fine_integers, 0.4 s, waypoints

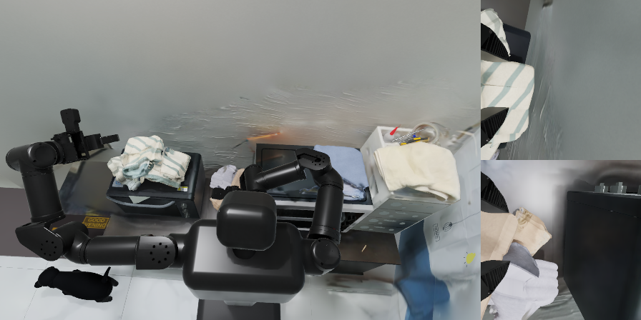R 347 88 216, 32 38 -87, 95 -7 31, 54. L 434 555 554, 68 -14 -72, 8 -96 26, 54. Camera -170 19 1421, 52 1 -85, 4 -100 2
34750,8796,21638,-21157,-21093,-7918,5450,43438,55483,55421,27111,2548,10587,5359

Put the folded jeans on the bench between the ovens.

34747,8754,21601,-21166,-21080,-7894,5548,43236,55582,56743,27002,2758,10893,5460
